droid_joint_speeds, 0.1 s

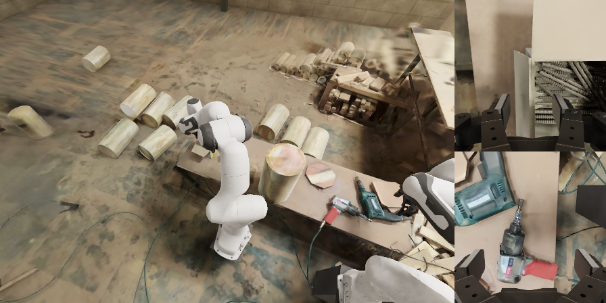R joints 0 -41 0 -154 1 113 44, 325 -320 299, -2 1 -100, -100 -1 2, 85. L joints 29 31 18 -108 -13 137 11, 443 773 93, 0 0 -100, -3 -100 0, 41. Camera -280 228 1181, 52 24 -82, 41 -91 -1

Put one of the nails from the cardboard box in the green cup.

[0.00, 0.00, 0.00, 0.00, 0.00, 0.00, 0.00, 0.00, -0.11, -0.14, 0.09, 0.03, 0.01, -0.32, -0.54, 0.51]
